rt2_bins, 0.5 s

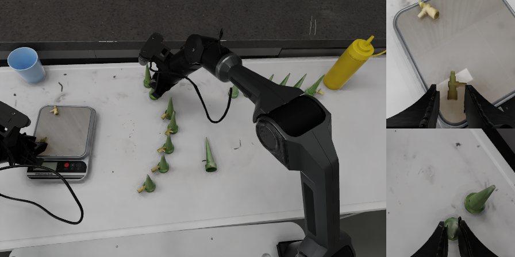R 461 15 73, 23 50 -84, 89 -46 -3, 11. L 300 303 52, 46 -30 -83, -55 -84 0, 25. Camera 2 5 718, 44 -11 -89, -8 -99 9

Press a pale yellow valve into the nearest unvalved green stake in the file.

0 117 143 128 127 131 80 255 128 128 128 128 128 128 193
